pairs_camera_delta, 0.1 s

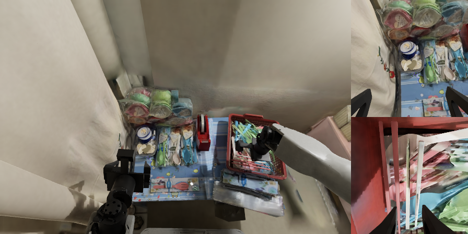R 368 187 816, 3 57 82, 18 -81 55, 28. L -145 156 576, -3 -35 94, 99 9 7, 88. Base. Camera 889, -2 -56 -83

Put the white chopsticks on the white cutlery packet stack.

R: position x=+0 y=+2 z=+6 rotation rx=+0.2 ry=+0.0 rz=+0.1 grip=+1 | L: position x=+0 y=+0 z=+0 | base forward=+0 left=+0 turn_left=+0.0
